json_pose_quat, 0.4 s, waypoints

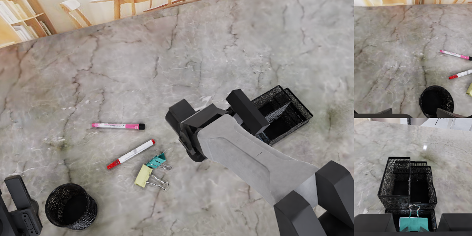R 369 -227 67, 24 -83 -50, -96 -28 1, 16. L 300 251 198, 71 -1 -70, 0 -100 0, 74. Camera 147 1 742, 42 -12 -90, -27 -96 0
{"right": {"position": [0.369, -0.227, 0.067], "rotation": [0.301, 0.695, -0.518, 0.398], "gripper": 0.016}, "left": {"position": [0.300, 0.251, 0.198], "rotation": [0.003, 0.923, -0.001, 0.385], "gripper": 0.074}}

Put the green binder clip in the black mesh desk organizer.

{"right": {"position": [0.369, -0.228, 0.057], "rotation": [0.300, 0.696, -0.517, 0.399], "gripper": 0.000}}
